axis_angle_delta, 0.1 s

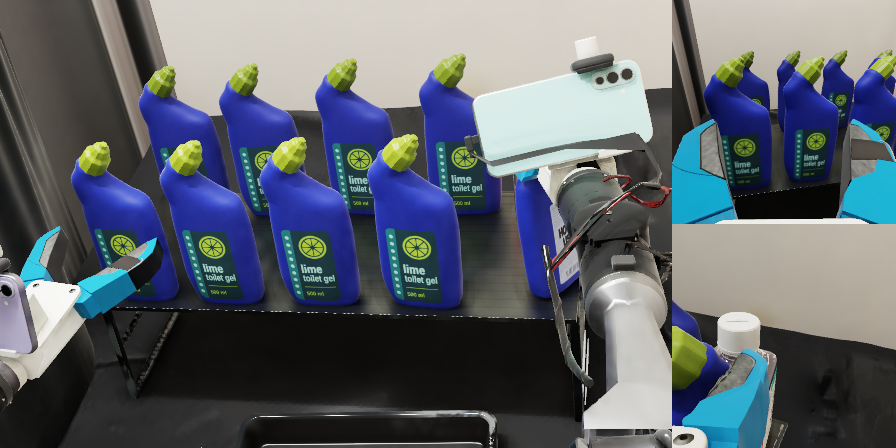R 651 -233 341, 98 9 -17, 10 -99 4, 49. L 497 230 334, 97 -25 1, -25 -97 -1, 111. Camera -268 -199 883, 80 19 -57, 12 -98 -16

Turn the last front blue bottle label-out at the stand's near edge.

right position: -1.6 3.3 2.9; rotation: 0.14 -0.16 0.98 18.9; gripper: 1.1
left position: 0.0 0.0 0.0; gripper: 11.0
